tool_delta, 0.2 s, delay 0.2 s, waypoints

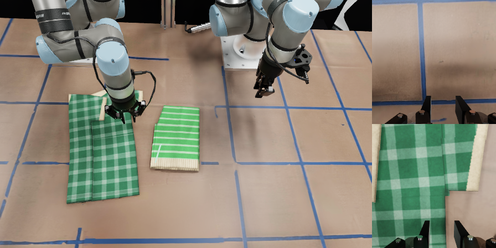R -152 774 457, 1 100 0, 98 -1 20, 32. L 293 659 519, 0 100 0, 0 0 -100, 32. Camera 810, 6 86 50, 100 -7 0

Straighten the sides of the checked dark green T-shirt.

R500500517500500501468 L500500500500500500499
